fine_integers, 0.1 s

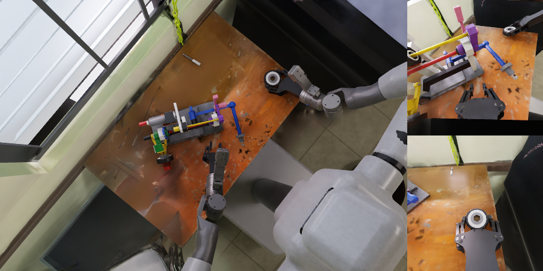R 337 -329 34, 83 2 -56, 1 -100 -2, 66. L 353 7 51, 48 -66 -58, -84 -53 -10, 28. Camera 368 78 1330, 3 -6 -100, -78 -62 1
33674,-32943,3355,-27563,39,-14621,6611,35287,702,5141,21628,-12712,11832,2763

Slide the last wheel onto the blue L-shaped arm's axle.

33142,-30765,4929,-26870,-347,-12982,2462,35275,716,5128,21620,-12723,11844,2860
